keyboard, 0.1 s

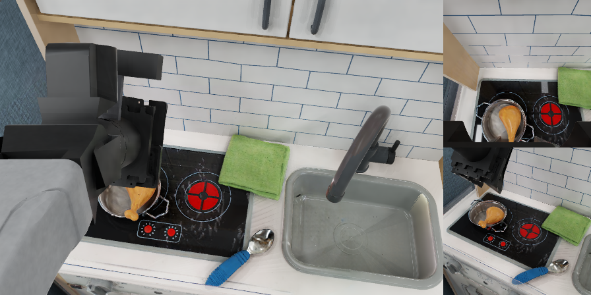R -116 475 287, 6 76 65, 99 3 -13, 44. Camera 679, 0 83 56, 100 0 0

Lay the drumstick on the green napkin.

> a3 f8 w1 k1 x9
